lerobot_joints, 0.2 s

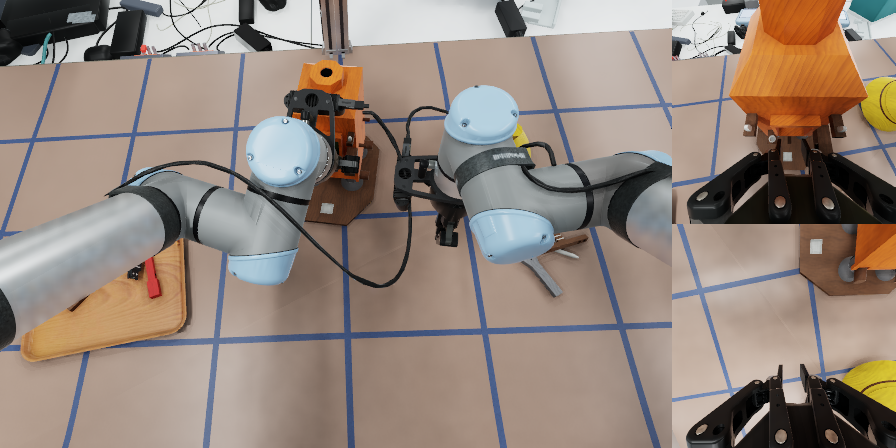R joints 98 -78 117 -131 -92 -73, 478 -178 92, 0 -1 -100, 98 -17 0, 30. L joints -112 -113 -109 -18 96 -10, 590 25 148, 49 -9 -87, -17 -98 0, 35. Camera 166 -19 798, 42 4 -91, -3 -100 -5
{"right_j1.pos": 98.1, "right_j2.pos": -77.6, "right_j3.pos": 116.6, "right_j4.pos": -130.8, "right_j5.pos": -91.6, "right_j6.pos": -72.7, "right_grip.pos": 34, "left_j1.pos": -112.0, "left_j2.pos": -112.6, "left_j3.pos": -108.9, "left_j4.pos": -17.6, "left_j5.pos": 96.4, "left_j6.pos": -10.4, "left_grip.pos": 39}

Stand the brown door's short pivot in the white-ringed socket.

{"right_j1.pos": 96.1, "right_j2.pos": -77.7, "right_j3.pos": 116.1, "right_j4.pos": -128.2, "right_j5.pos": -91.5, "right_j6.pos": -77.1, "right_grip.pos": 48, "left_j1.pos": -112.1, "left_j2.pos": -111.1, "left_j3.pos": -109.4, "left_j4.pos": -18.7, "left_j5.pos": 96.5, "left_j6.pos": -10.6, "left_grip.pos": 39}
